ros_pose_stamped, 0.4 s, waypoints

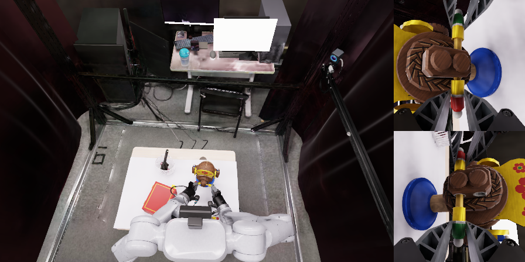R 356 -87 146, 90 38 -21, 25 -5 97, 16. L 373 13 148, 76 -45 -47, -50 7 -87, 16. Camera -105 -16 1518, 54 3 -84, 4 -100 -1
right_pose: {position: {x: 0.3560, y: -0.0870, z: 0.1465}, orientation: {x: 0.476, y: 0.616, z: 0.545, w: 0.311}}
right_gripper: {position: 0.0158}
left_pose: {position: {x: 0.3733, y: 0.0134, z: 0.1482}, orientation: {x: -0.493, y: 0.702, z: -0.470, w: 0.208}}
left_gripper: {position: 0.0164}

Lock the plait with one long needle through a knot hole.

right_pose: {position: {x: 0.3551, y: -0.0786, z: 0.1487}, orientation: {x: 0.474, y: 0.614, z: 0.553, w: 0.305}}
right_gripper: {position: 0.0000}
left_pose: {position: {x: 0.3735, y: 0.0160, z: 0.1484}, orientation: {x: -0.490, y: 0.703, z: -0.473, w: 0.205}}
left_gripper: {position: 0.0314}
